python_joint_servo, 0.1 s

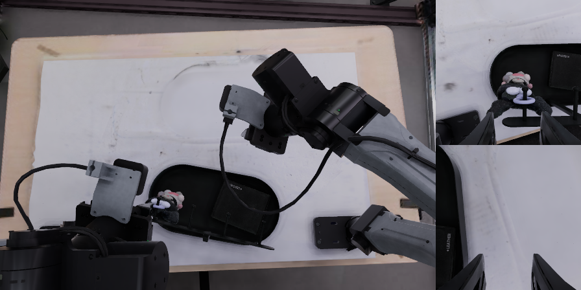R joints 43 82 68 -53 -13 -28, 216 -60 165, 14 42 -90, 96 -30 0, 37. L joints -89 65 79 -93 -24 -75, 67 134 255, 40 -18 -90, -23 -97 9, 36. Camera 60 6 799, 19 -1 -98, -3 -100 0
right.servo_j([0.745, 1.425, 1.190, -0.930, -0.224, -0.480])
right.gripper.move(0.037)
left.servo_j([-1.562, 1.134, 1.387, -1.623, -0.411, -1.307])
left.gripper.move(0.036)

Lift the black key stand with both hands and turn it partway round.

right.servo_j([0.823, 1.534, 1.214, -0.869, -0.270, -0.560])
right.gripper.move(0.036)
left.servo_j([-1.705, 1.210, 1.402, -1.652, -0.476, -1.502])
